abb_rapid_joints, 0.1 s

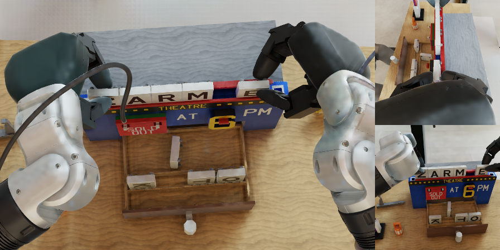R joints -67 -42 36 17 -4 50 37, 402 -95 235, -7 72 -69, 100 8 -1, 12, tips -25 70 123, -24 89 121, -58 39 54. L joints -80 41 -56 5 -2 79 -23, 386 93 234, 4 -42 -91, 100 9 0, 9, tips 12 74 122, 10 84 121, 46 35 50. Camera 144 -8 880, 31 0 -95, 2 -100 0
T_ROB_R: MoveAbsJ [-67.1,-41.8,36.0,17.2,-4.4,50.1,37.0], vmax, fine, tool0;
T_ROB_R: g_MoveTo 12.4;
T_ROB_R: Set_thumb [-25.0,69.9,122.8];
T_ROB_R: Set_index [-24.5,89.5,121.2];
T_ROB_R: Set_middle [-57.8,39.1,53.5];
T_ROB_L: MoveAbsJ [-80.4,40.8,-55.7,4.7,-2.2,78.6,-23.1], vmax, fine, tool0;
T_ROB_L: g_MoveTo 8.8;
T_ROB_L: Set_thumb [11.8,73.7,122.4];
T_ROB_L: Set_index [10.3,84.1,121.0];
T_ROB_L: Set_middle [46.4,34.9,50.4];

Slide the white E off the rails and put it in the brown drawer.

T_ROB_R: MoveAbsJ [-65.8,-46.5,33.6,23.3,-3.2,39.9,39.2], vmax, fine, tool0;
T_ROB_R: g_MoveTo 0.0;
T_ROB_R: Set_thumb [-25.0,70.0,122.7];
T_ROB_R: Set_index [-24.5,89.6,121.3];
T_ROB_L: g_MoveTo 0.0;
T_ROB_L: Set_thumb [11.8,73.6,122.4];
T_ROB_L: Set_index [10.3,84.4,121.1];
